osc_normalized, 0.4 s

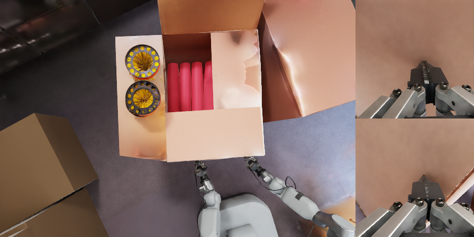R 495 -130 415, 83 41 -38, 53 -78 32, 0. L 552 183 426, 92 9 -38, 25 -89 39, 0. Camera 723 268 1794, 8 -2 -100, -24 -97 0

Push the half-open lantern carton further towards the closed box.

[0.014, -0.032, 0.001, 0.008, 0.003, 0.040, 1.00, 0.001, -0.040, -0.006, 0.004, 0.004, 0.028, 1.00]
